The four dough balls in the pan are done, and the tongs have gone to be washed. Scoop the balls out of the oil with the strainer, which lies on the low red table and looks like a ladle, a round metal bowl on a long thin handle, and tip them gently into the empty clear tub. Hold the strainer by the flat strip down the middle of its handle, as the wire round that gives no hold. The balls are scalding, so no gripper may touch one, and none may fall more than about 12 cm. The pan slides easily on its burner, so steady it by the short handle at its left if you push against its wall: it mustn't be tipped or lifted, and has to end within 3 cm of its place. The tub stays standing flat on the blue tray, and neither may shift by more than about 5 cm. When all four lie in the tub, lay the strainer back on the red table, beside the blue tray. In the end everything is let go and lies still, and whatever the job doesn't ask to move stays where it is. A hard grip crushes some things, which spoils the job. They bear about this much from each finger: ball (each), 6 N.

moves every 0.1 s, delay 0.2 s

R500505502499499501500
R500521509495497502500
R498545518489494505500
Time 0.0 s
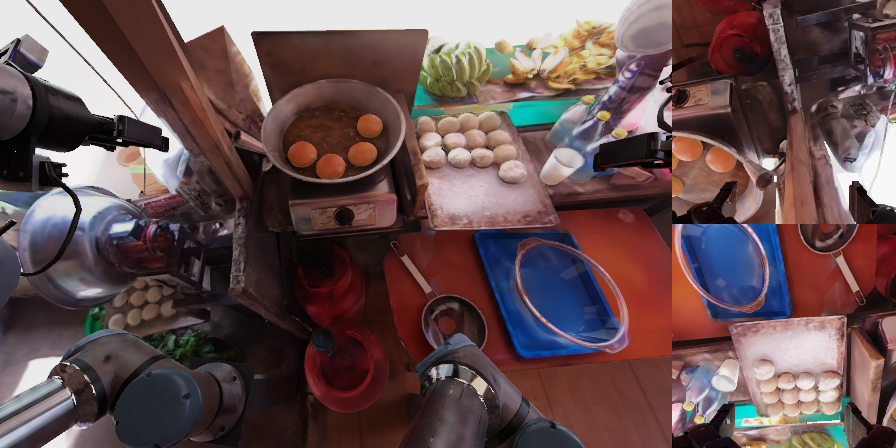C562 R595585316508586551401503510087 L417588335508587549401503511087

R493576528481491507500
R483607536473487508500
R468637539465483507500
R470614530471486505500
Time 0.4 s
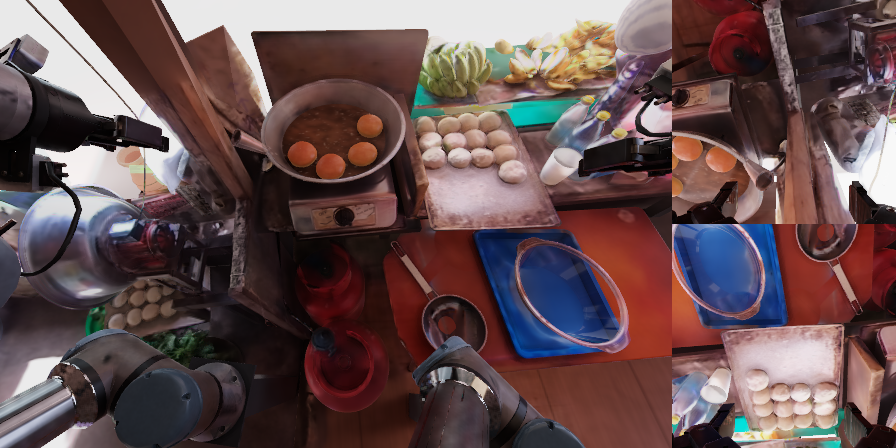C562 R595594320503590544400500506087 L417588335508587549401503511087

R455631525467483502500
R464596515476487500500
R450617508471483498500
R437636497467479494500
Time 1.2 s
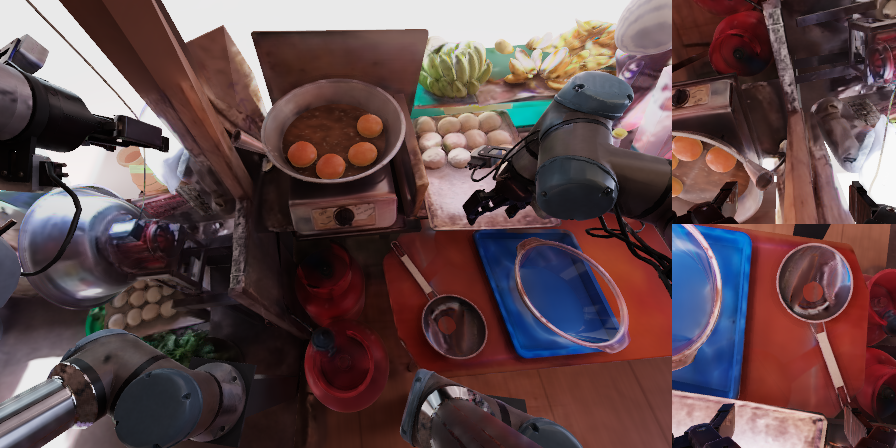C562 R573656329497600491403495478087 L417588335508587549401503511087

R446604460475478487500
R457583465480482489500
R459581459480481488500
R467570460483483488500
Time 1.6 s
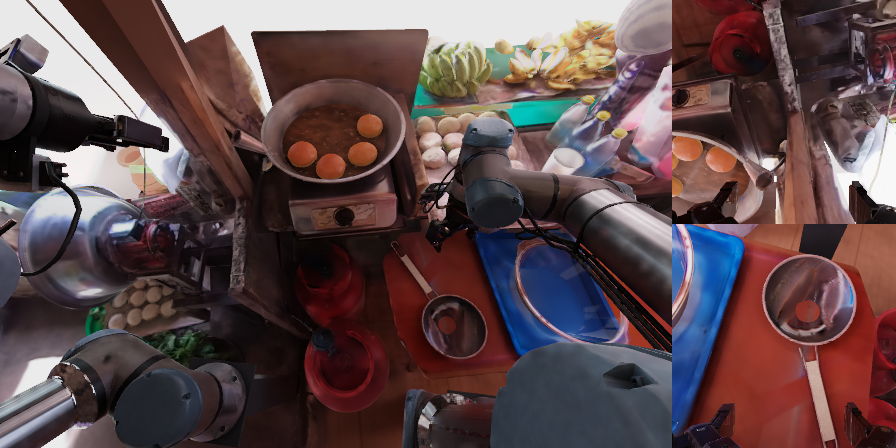C562 R562677323506596474406496465087 L417588335508587549401503511087

R474557465487486490500
R482540474491490493500
R490524484495494496500
R495513491497497498500
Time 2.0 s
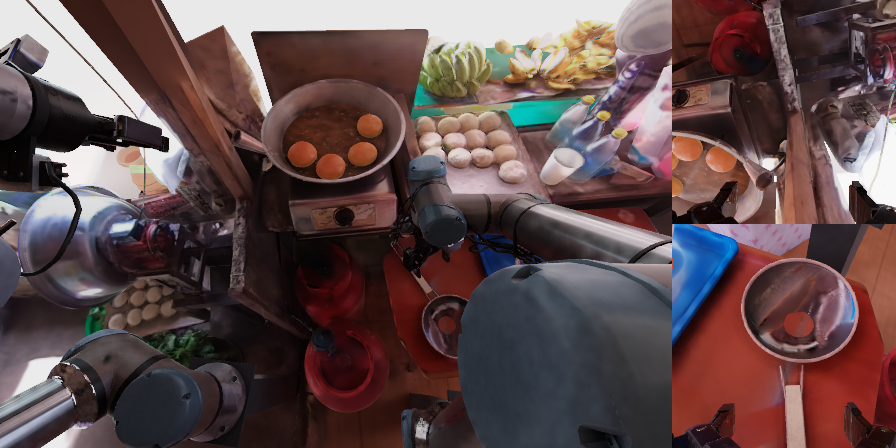C562 R554694314520590462412499453087 L417588335508587549401503511087

R497506496
R499503498
R499502499
hold
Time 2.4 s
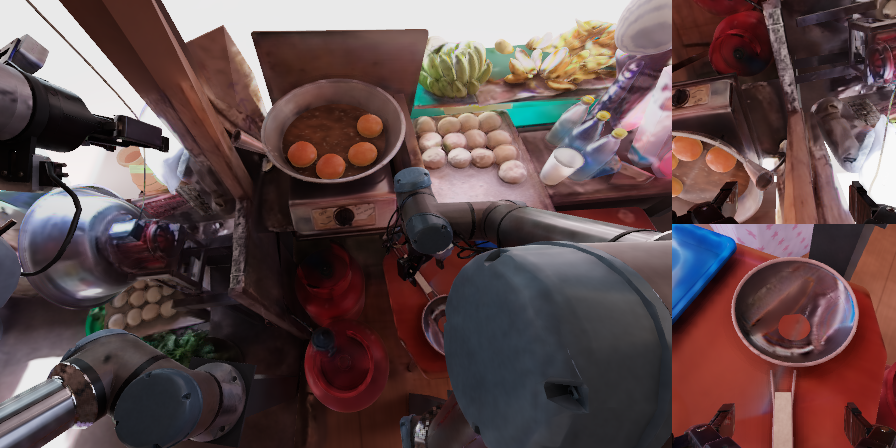C562 R552698311523589460414500449087 L417588335508587549401503511087

hold
hold
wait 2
R502504499500500500460
R503509498500500500460
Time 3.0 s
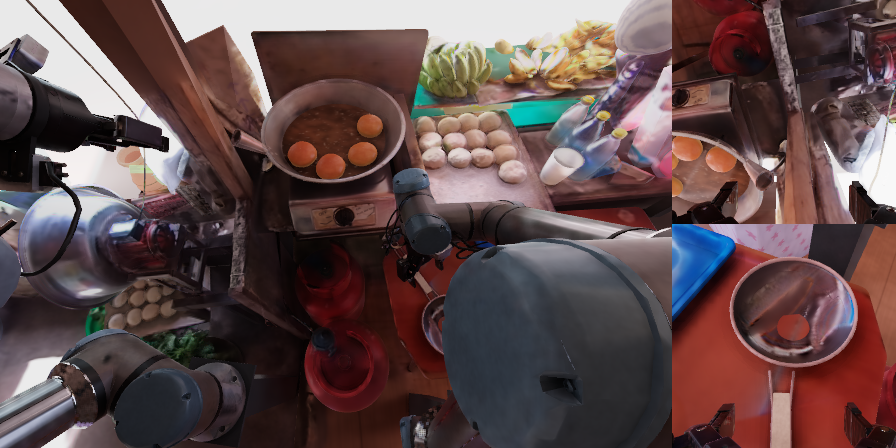C562 R552699311524588459414500449087 L417588335508587549401503511087

R505513496500500500460
R506517495
R507518494500500500472
R507519494500500500487
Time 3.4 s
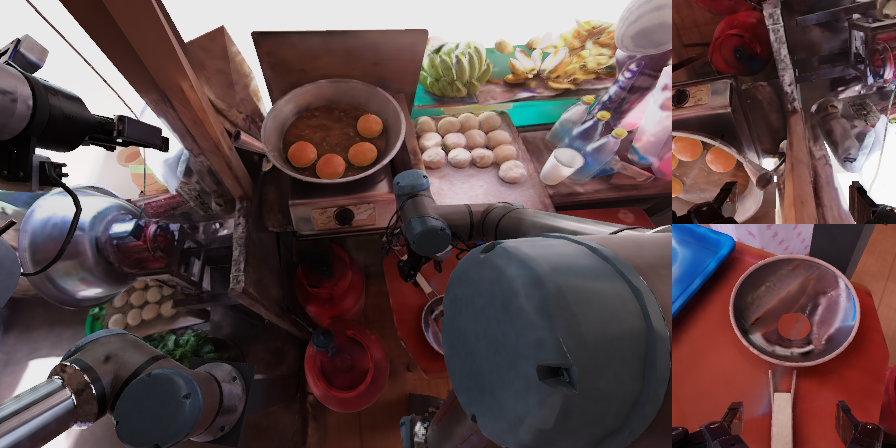C562 R552700311524588459414500449069 L417588335508587549401503511087

R507520494
R507520494
R507519493
R506518493
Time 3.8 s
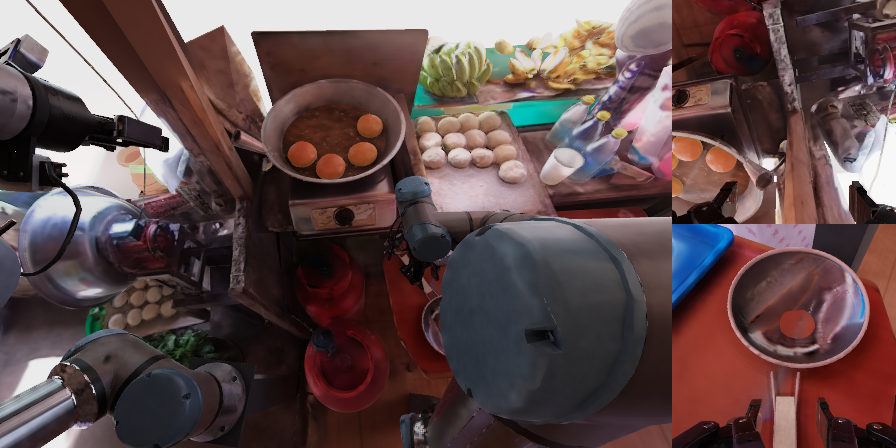C562 R554705309524588459414500449047 L417588335508587549401503511087

R505516493
R504514493
R504512494
R503510495
